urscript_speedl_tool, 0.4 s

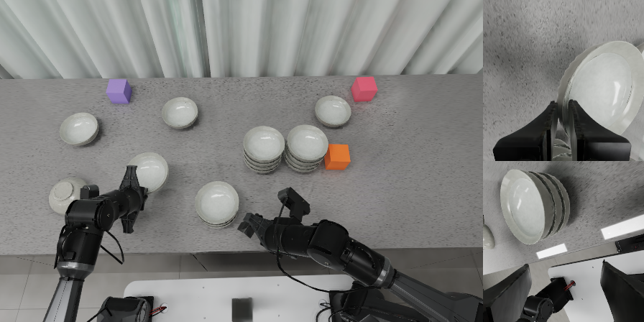R 33 705 157, -53 81 26, 72 59 -37, 65. L -250 720 262, 8 85 52, 11 -53 84, 10. Camera 850, 0 90 44, 100 0 0

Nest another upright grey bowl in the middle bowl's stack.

speedl(in_tool([-0.007, 0.016, -0.003, 0.03, 0.00, 0.02]), a=5) # right
rq_move(87) # right
speedl(in_tool([-0.253, 0.011, -0.061, 0.00, -0.47, 0.80]), a=5) # left
rq_move(255) # left
